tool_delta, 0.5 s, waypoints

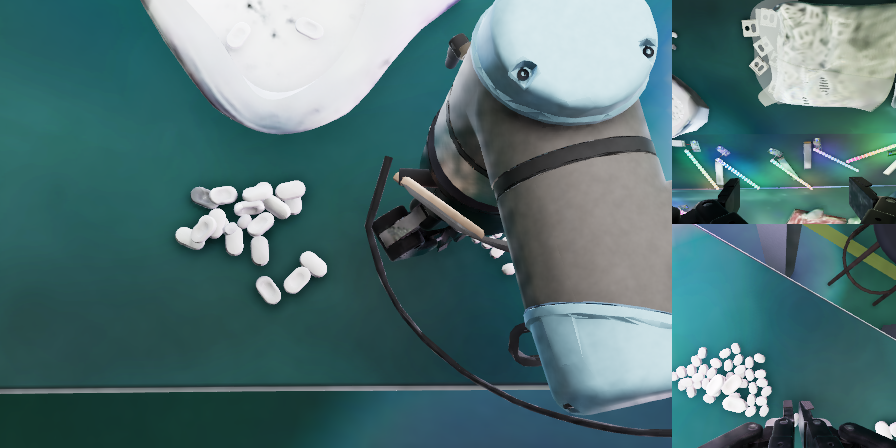R 143 754 209, 0 100 0, -86 0 -50, 9. L -320 372 276, 0 88 47, -100 0 -1, 87. Camera 790, 8 96 27, 100 -9 0

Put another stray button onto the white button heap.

R507488504500500501491 L500500500500500500501
